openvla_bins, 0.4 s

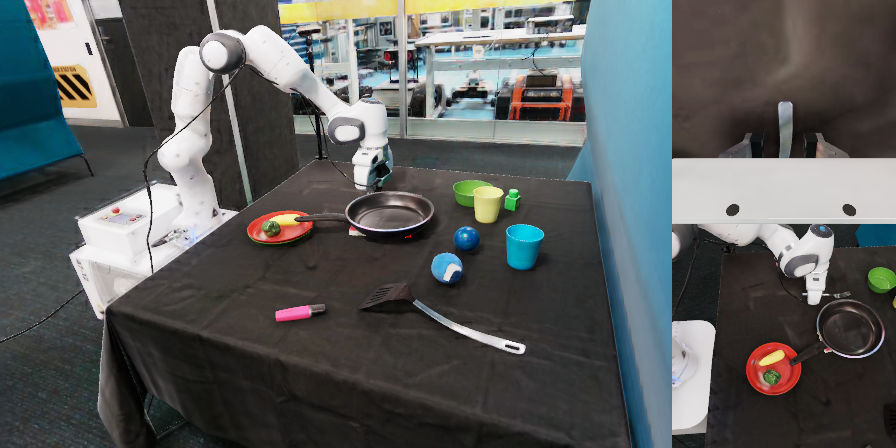R 129 -112 1329, 9 88 47, 52 -44 73, 34. Camera 558, -9 -88 -47

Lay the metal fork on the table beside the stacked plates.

129 134 131 128 128 128 98
